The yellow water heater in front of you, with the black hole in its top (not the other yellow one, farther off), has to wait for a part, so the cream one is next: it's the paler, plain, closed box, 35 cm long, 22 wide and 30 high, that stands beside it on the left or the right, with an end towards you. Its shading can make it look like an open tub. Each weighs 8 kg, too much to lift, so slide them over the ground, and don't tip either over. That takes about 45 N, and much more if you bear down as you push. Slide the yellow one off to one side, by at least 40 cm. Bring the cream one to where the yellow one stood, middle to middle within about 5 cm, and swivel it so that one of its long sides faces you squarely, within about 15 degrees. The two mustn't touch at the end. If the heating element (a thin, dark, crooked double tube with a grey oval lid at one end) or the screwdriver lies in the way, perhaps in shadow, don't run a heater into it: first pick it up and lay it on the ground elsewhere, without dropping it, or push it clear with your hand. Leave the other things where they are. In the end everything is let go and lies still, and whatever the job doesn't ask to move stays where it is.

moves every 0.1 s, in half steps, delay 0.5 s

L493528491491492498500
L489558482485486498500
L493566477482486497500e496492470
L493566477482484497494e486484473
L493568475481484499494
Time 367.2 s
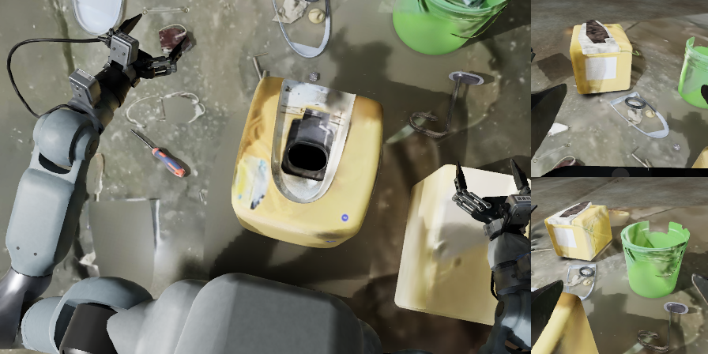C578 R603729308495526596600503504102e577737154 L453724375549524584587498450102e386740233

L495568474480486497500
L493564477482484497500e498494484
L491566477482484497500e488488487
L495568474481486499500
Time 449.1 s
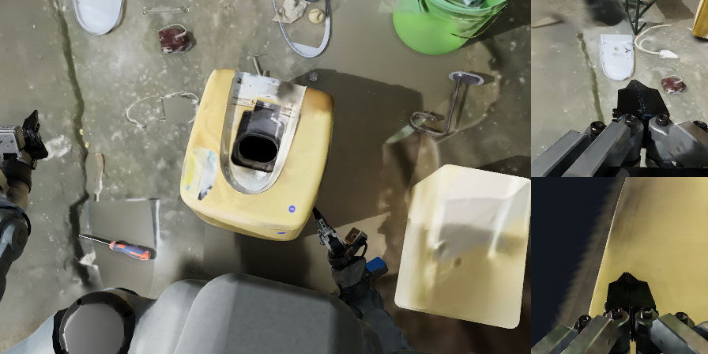C578 R527787294454453575476588540000e581753183 L380752341498542591600500502000e371680192

R459486495502490501500
R457486496502490501500
R457486496504490501500
R457486496504490501500
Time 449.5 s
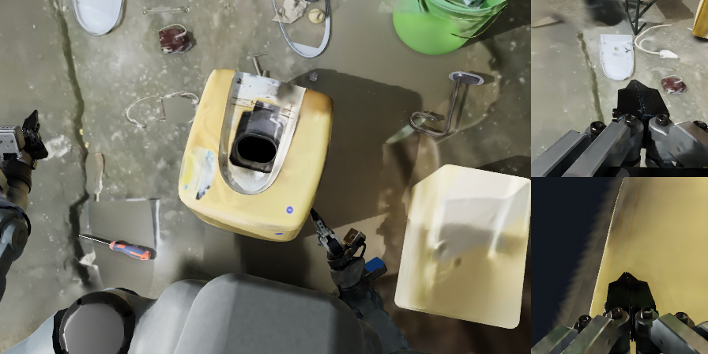C578 R525787293452454575475589539000e582753183 L380752341498542591600500502000e371680192

R460486497503490503500
R462486498503490503500
R462486498502490501500
R462486498502492501500e485506500
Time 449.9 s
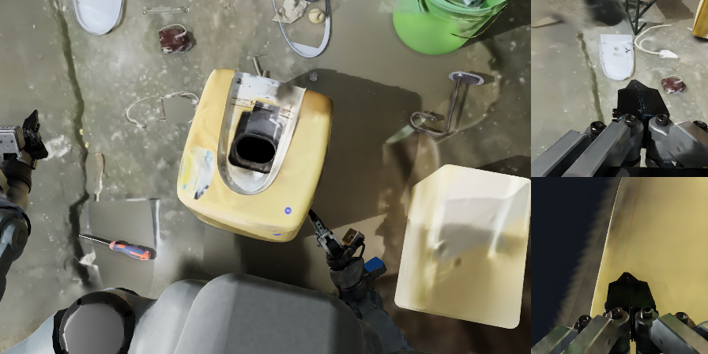C578 R524787292451454574474589539000e582753183 L380752341498542591600500502000e371680192

R462486498502492501500e485506500
R462486496502492501500
R459486495502492501500
R457486496502490501500
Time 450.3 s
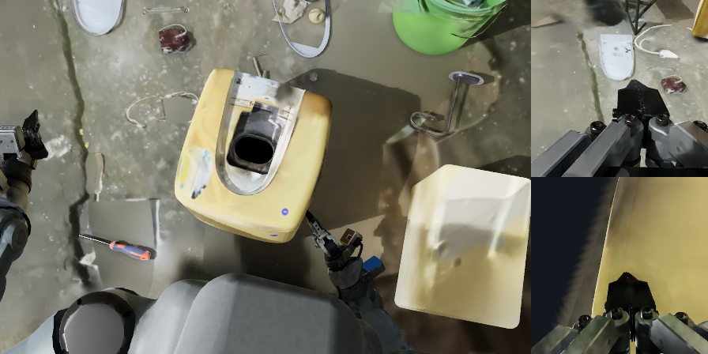C578 R523787292449453572473588538000e582753184 L380752341498542591600500502000e371680192

R460486497503490503500
R460486497502492501500
R462486498502492501500
R462486498502492501500
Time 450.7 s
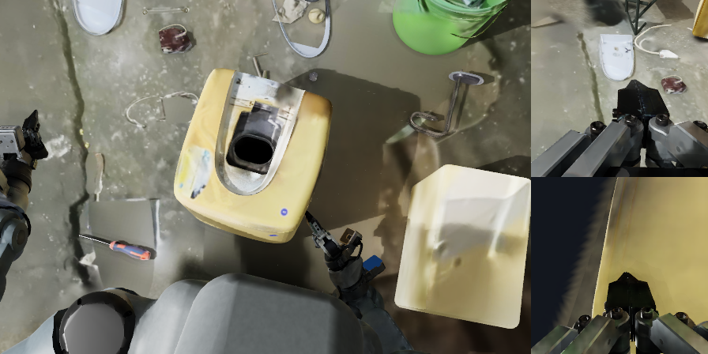C578 R522787291448454571473589538000e582753183 L380752341498542591600500502000e371680192

R462486498502492501500
R462486498502492501500
R462486498502490501500
R462486498504490501500
